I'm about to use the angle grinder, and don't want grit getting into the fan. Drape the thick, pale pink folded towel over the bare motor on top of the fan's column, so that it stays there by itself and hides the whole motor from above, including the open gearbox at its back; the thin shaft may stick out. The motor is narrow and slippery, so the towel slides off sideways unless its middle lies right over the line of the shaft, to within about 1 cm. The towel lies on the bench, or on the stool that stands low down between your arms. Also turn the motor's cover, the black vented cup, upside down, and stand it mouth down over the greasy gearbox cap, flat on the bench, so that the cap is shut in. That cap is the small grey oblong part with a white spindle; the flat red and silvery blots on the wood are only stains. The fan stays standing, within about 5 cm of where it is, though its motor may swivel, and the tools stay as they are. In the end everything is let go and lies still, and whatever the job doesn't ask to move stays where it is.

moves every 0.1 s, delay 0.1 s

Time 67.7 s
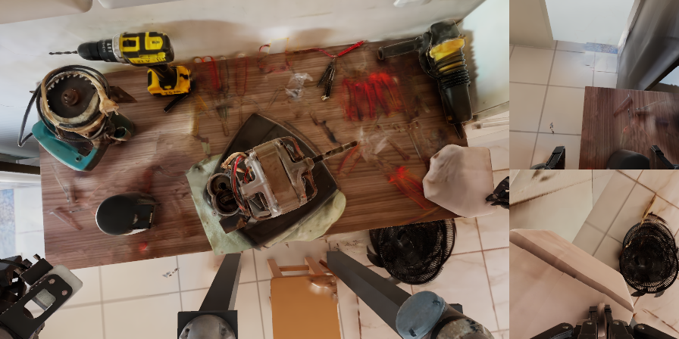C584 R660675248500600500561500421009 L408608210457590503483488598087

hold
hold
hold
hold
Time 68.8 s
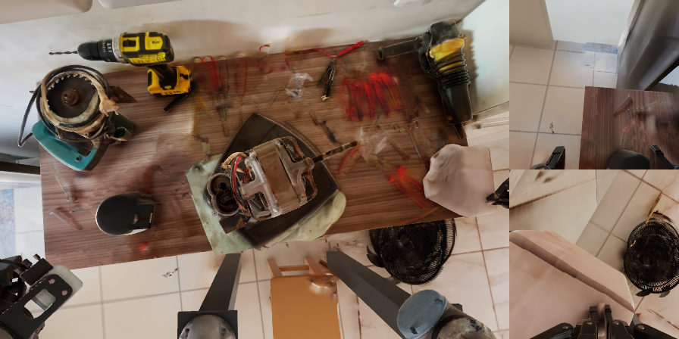C584 R660674248495600506561508421009 L408608210457590503483488598087

R497471506535496525491
R497464507538496526491
R498459508538496525491
R499453509535496522491
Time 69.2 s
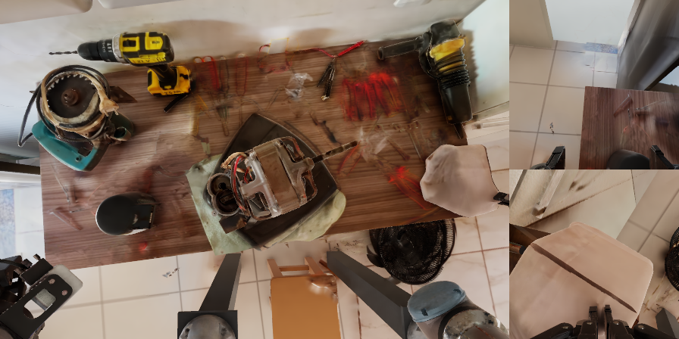C584 R659668250476593529559538429009 L408608210457590503483488598087

R499448509531496518491
R500444509525496514491
R501441510520497510491
R501445509515497507491
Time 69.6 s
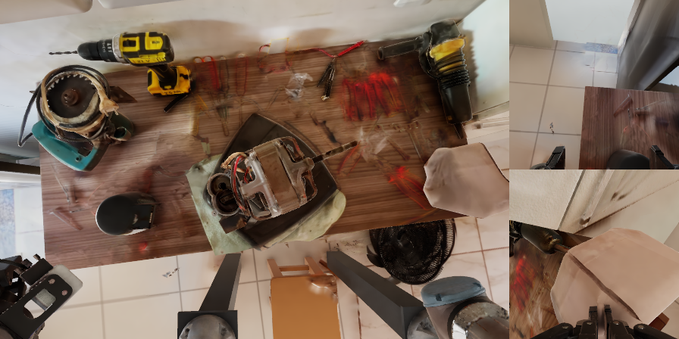C584 R659656252460577550553564444009 L408608210457590503483488598087

R500449508512498505491
R500460506509498503491
R500469505506498502491
R500480503504499501491
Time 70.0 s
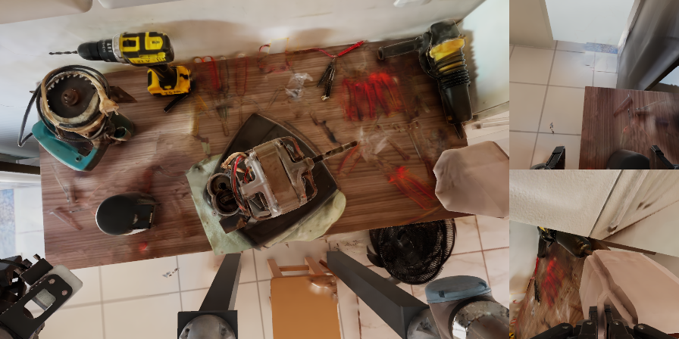C584 R659644254455569557550572452009 L408608210457590503483488598087

R500488502
R500493501
R500496500
R500498500
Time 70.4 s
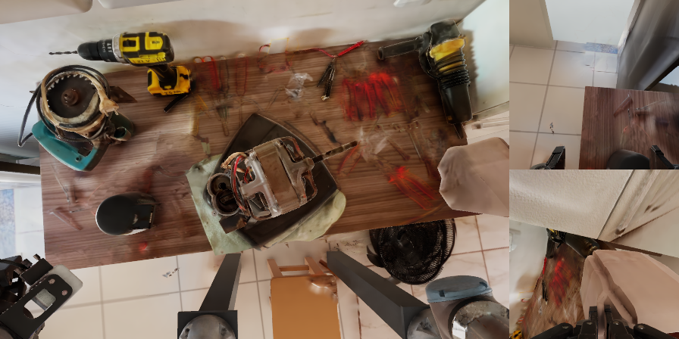C584 R659641254454567558550574455009 L408608210457590503483488598087

hold
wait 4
R500494500
R500487500
R500467500
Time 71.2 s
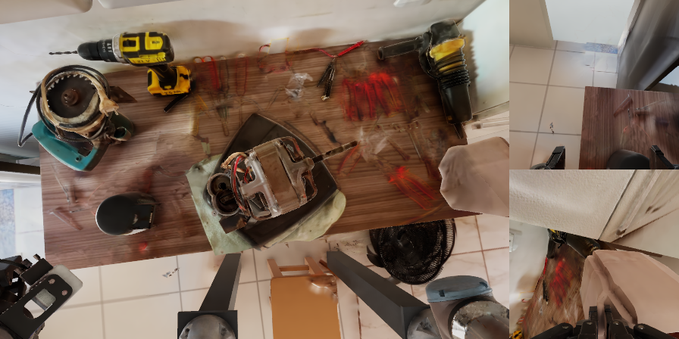C584 R659640254454567559550574455009 L408608210457590503483488598087

R500449500
R489434505500502500491
R478425510500504501491
R456427518501508502491
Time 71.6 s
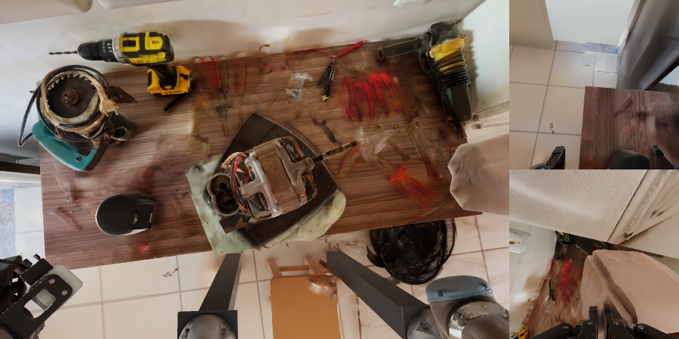C584 R658630254455567559550574455009 L408608210457590503483488598087

R438432524502511503491
R423436526504514505491
R415438526505515507491
R412438524507515509491
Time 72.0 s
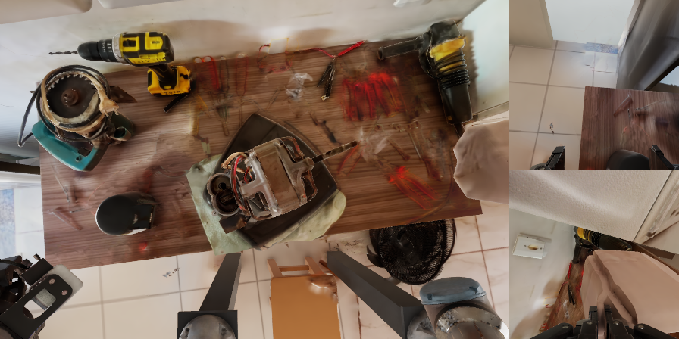C584 R646612260459565564544575452009 L408608210457590503483488598087

R413436522508515510491
R419432520510514511491
R425429519511513512491
R432426518512511513491
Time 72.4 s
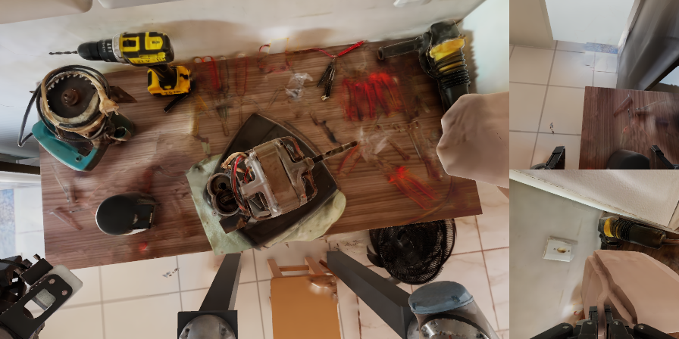C584 R626597266463558573532581452009 L408608210457590503483488598087

R437423518513510514491
R438422517514507514491
R437422516515505515491
R432428512516501514491
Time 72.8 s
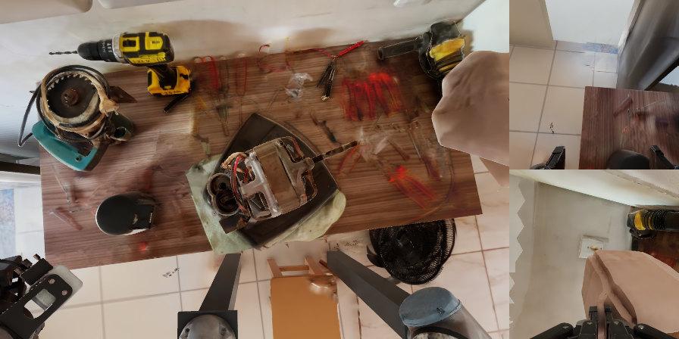C584 R610579270465546581519589458009 L408608210457590503483488598087

R428433509517498514491
R422442502517494514491
R417449496518491514491
R412458486518487514491
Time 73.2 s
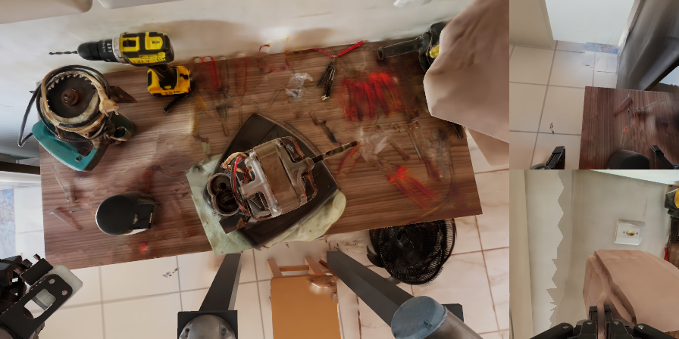C584 R594562273460530586509595471009 L408608210457590503483488598087

R409464478518485514491
R408470467518483514491
R408475459517482515491
R417481456515482514491
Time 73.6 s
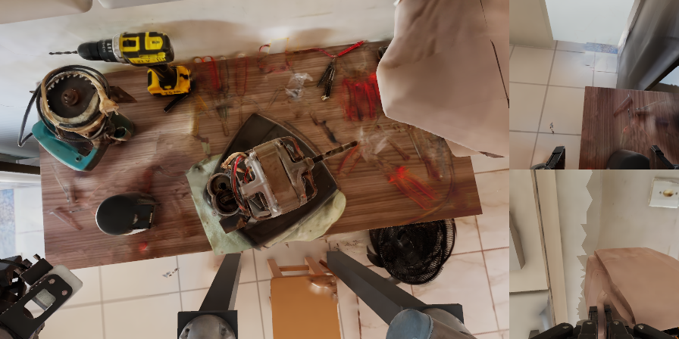C584 R572552268447512584501599487009 L408608210457590503483488598087

R427485455514483513491
R444490462510487510491
R458494470508490508491
R474497480505494505491
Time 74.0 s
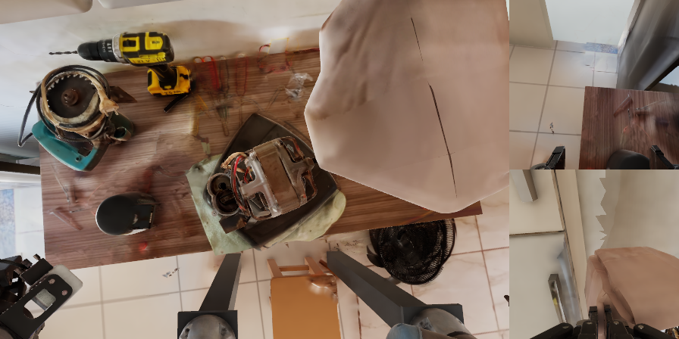C584 R554548258436496577491600498009 L408608210457590503483488598087

R485499488502496503491
R492500494
R497501498
hold
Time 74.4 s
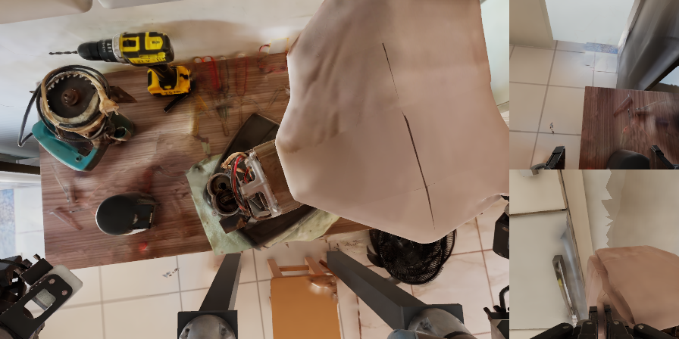C584 R549547254433491574488599501009 L408608210457590503483488598087

hold
hold
hold
hold
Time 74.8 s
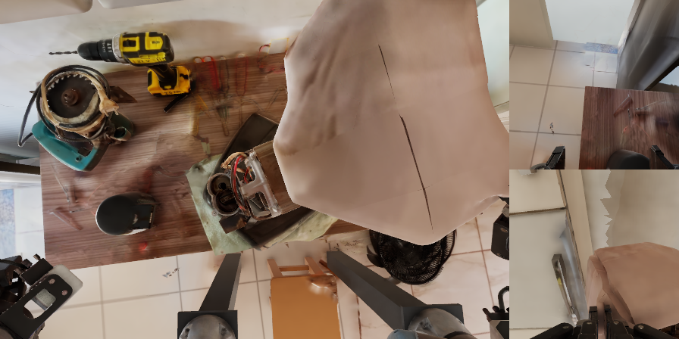C584 R549547254433491573488599500009 L408608210457590503483488598087

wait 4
R495499498
R489500496501499499491
R474500491501496497491
R460501487502493496491
R447502482502491493491
R437503478502489491491
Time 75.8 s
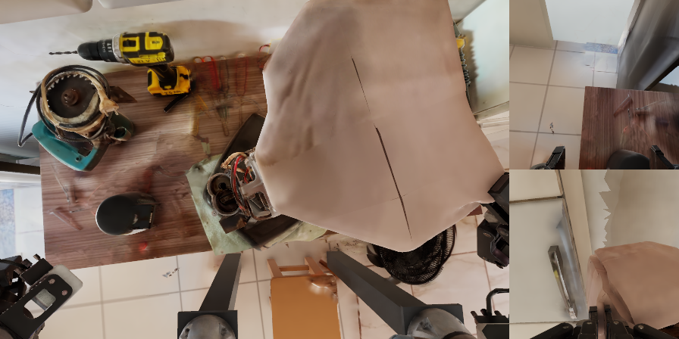C584 R544548252430492571489599500009 L408608210457590503483488598087

R435506475502489488491
R436509474503490486491
R441513474503491485491
R446516475503493484491
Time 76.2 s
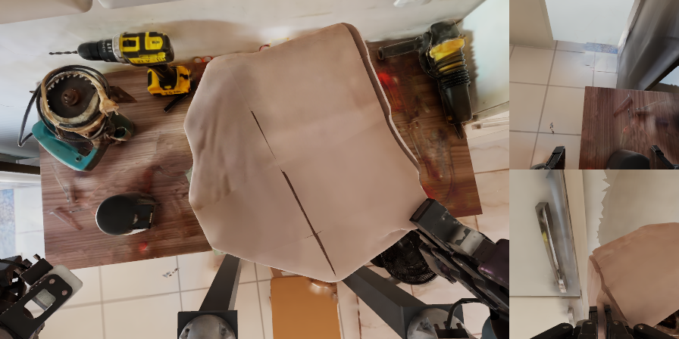C584 R529549247424498565498600502009 L408608210457590503483488598087

R453519476503495483491
R459522478504497483491
R466523480504498485491
R473523482503499487491
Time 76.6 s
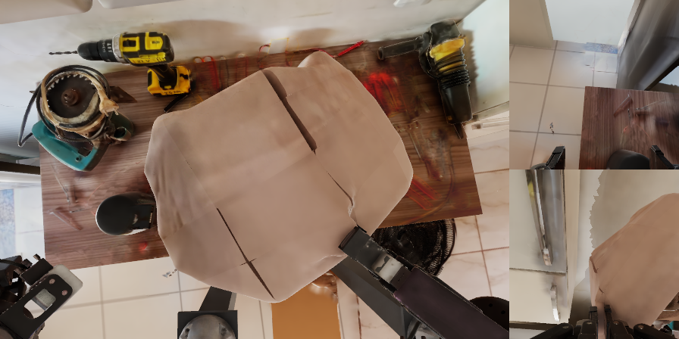C584 R517554241421507561512599504009 L408608210457590503483488598087

R480521486502500489491
R486519489501500492491
R491515493501500494491
R494511495500500496491
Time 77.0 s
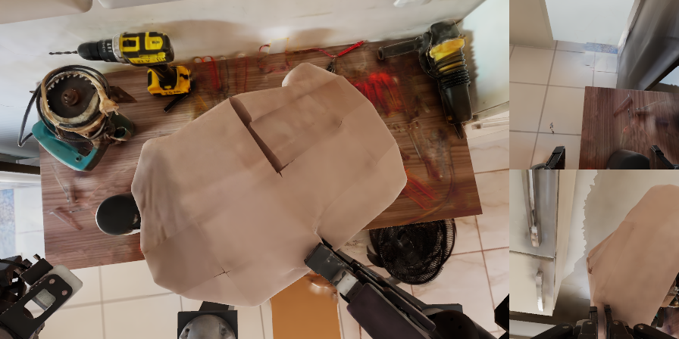C584 R512559237422512561521598507009 L408608210457590503483488598087

R496508497
R498505498
R499503499
R499502499
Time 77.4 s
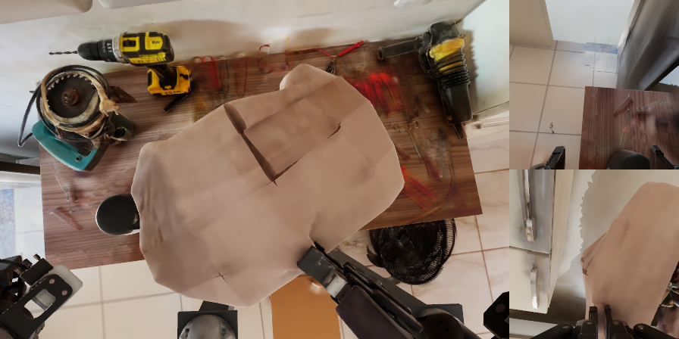C584 R511561237422514561523597507009 L408608210457590503483488598087

hold
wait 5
R500500500500501500491
R500500500500502500491
R500500499500505500491
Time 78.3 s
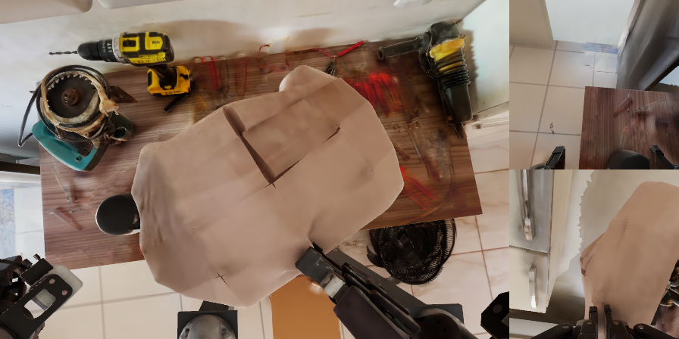C584 R511561236423515562524597506009 L408608210457590503483488598087

R500499499500507500491
R500498499501509500491
R500498498501510500491
R500497499501508500491
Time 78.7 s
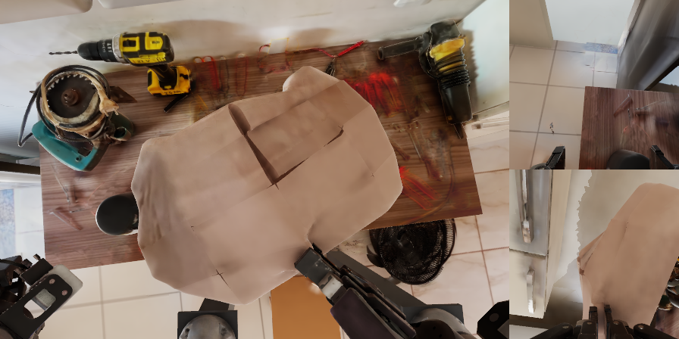C584 R511562236426515565524597505009 L408608210457590503483488598087

R500497499500507500491
R500497499500504501491
R500497500
R500498500
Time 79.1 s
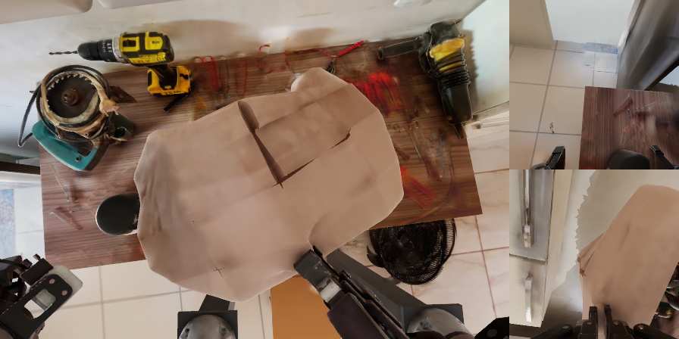C584 R511562236430515570525597504009 L408608210457590503483488598087

R500498500
R500498500
hold
hold
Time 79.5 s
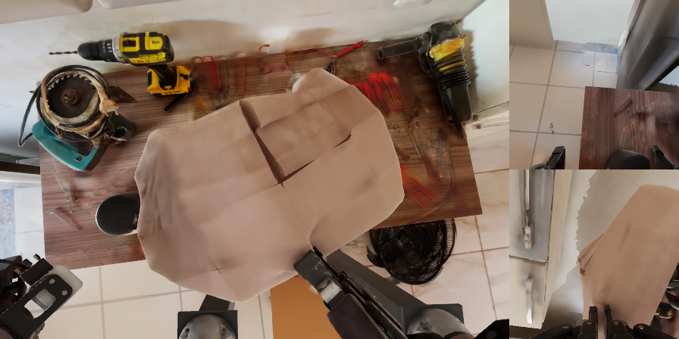C584 R511561236430515570524597503009 L408608210457590503483488598087

hold
hold
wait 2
R500499500500500499514
R501498500500500499510
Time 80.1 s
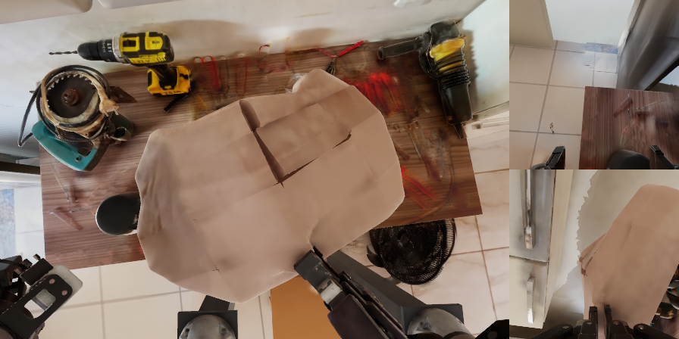C584 R511561236430515570524597504009 L408608210457590503483488598087

R501496499500500499513
R501495499500500500513
R503495495500500500505
R504494491
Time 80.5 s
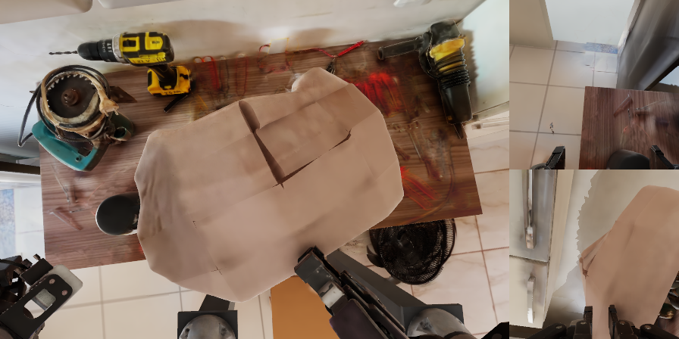C584 R511560236430515570525597504020 L408608210457590503483488598087

R509491479
R514488468
R518486457500501500515
R521484450500501500515
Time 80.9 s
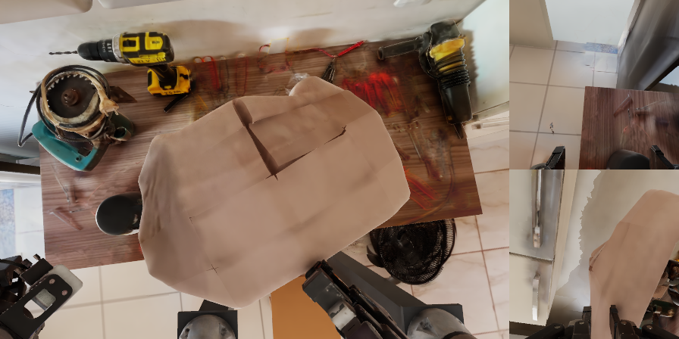C584 R513558231430515570524597504022 L408608210457590503483488598087

R520485452500500500530
R519487456500500500530
R515490466499500500522
R511493475499500500520
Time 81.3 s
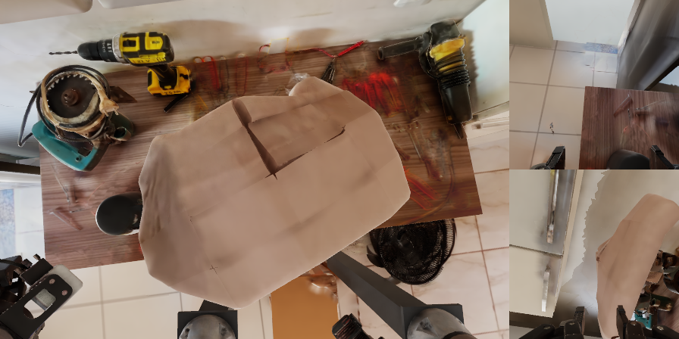C584 R518553219430514570524597504050 L408608210457590503483488598087

R507497484499500500507
R504499491500500500505
R502501495
R501501497
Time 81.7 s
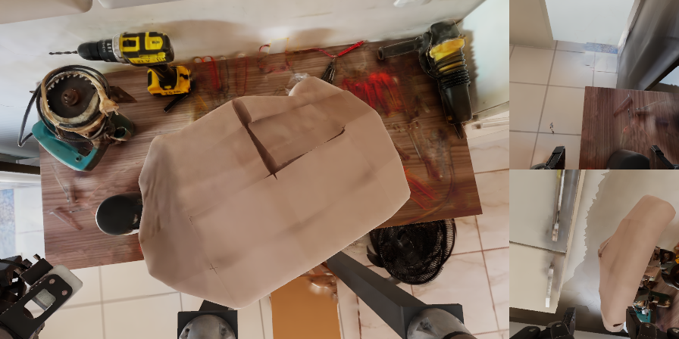C584 R519552216430514570524597504057 L408608210457590503483488598087

R501502499
hold
hold
hold
hold
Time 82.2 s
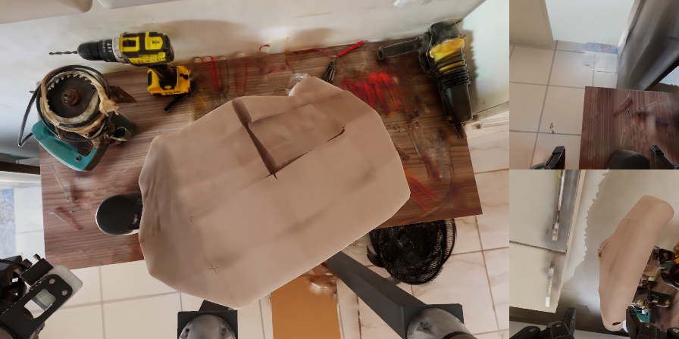C584 R520552215430514570524597504057 L408608210457590503483488598087

hold
hold
hold
hold
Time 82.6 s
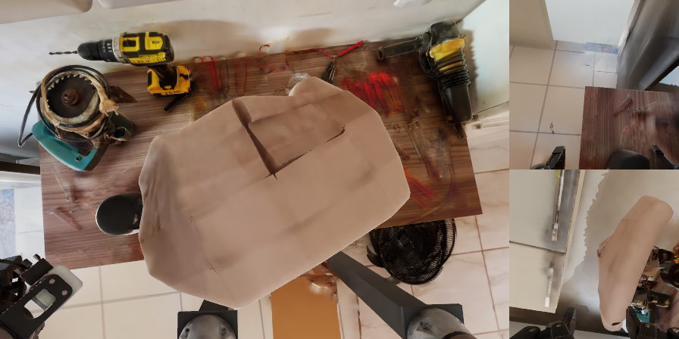C584 R520553215430514570524597504057 L408608210457590503483488598087

hold
hold
hold
hold
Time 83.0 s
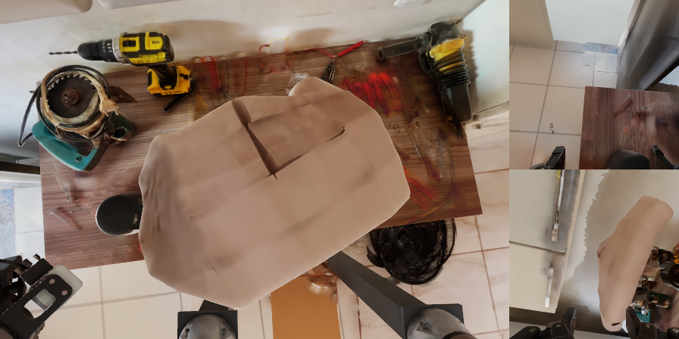C584 R520553215430514570524597504057 L408608210457590503483488598087

hold
hold
hold
hold
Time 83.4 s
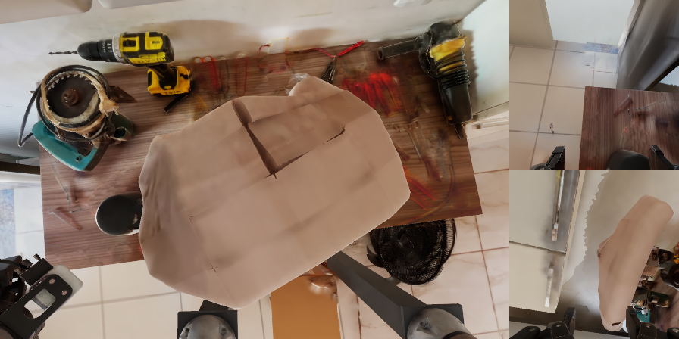C584 R520553215430514570524597504057 L408608210457590503483488598087

hold
hold
hold
hold
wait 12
done
